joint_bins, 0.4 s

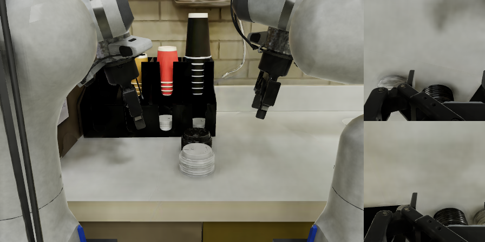R joints -10 0 13 -149 28 148 -107, 440 -179 102, 3 24 -97, -100 9 0, 87. L joints -17 -10 5 -162 -30 156 89, 383 133 98, 8 -23 -97, 96 27 2, 87. Camera -322 14 352, 94 1 -34, 1 -100 -1

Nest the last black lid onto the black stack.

128 128 128 128 128 128 128 255 126 128 131 128 129 128 127 255
